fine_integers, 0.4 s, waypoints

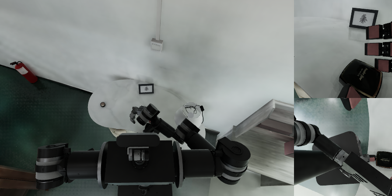R 372 47 261, 25 76 -60, 2 -63 -78, 117, tips -35 85 168, 68 209 225, 64 237 201, 63 256 169. L 397 -45 40, 13 -31 -94, -95 22 -21, 56, tips -29 -96 158, -10 -169 178, -32 -176 144, -31 -193 115. Camera -117 -38 1552, 48 0 -88, -1 -100 -1
37195,4720,26085,-22330,1091,-2999,11700,-3513,8469,16809,6806,20875,22547,6387,23666,20099,6344,25552,16850,39662,-4463,4000,18471,-23849,5022,5646,-2867,-9620,15791,-1012,-16900,17815,-3151,-17626,14369,-3120,-19307,11480

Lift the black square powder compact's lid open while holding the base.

34740,5488,19865,-22489,1245,-1417,11673,-3513,8491,16767,6799,20873,22546,6380,23665,20098,6344,25552,16850,38318,-7943,3148,17800,-24281,4930,5573,-2834,-9609,15845,-974,-16946,17850,-3176,-17588,14343,-3103,-19332,11496
